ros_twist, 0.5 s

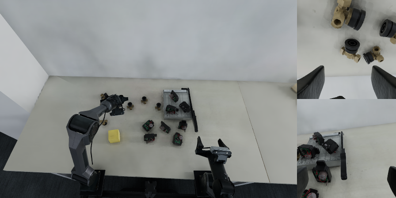R 179 -293 150, 96 0 -28, -4 -99 -13, 99. L 457 241 61, 55 24 -80, -23 96 12, 58. Camera -94 -2 937, 54 2 -84, 4 -100 0

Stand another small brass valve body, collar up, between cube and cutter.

right_twist: {linear: {x: 0.000, y: 0.000, z: 0.000}, angular: {x: 0.00, y: 0.00, z: 0.00}}
right_gripper: {position: 0.099}
left_twist: {linear: {x: 0.016, y: 0.020, z: -0.016}, angular: {x: 0.04, y: 0.01, z: -0.11}}
left_gripper: {position: 0.059}
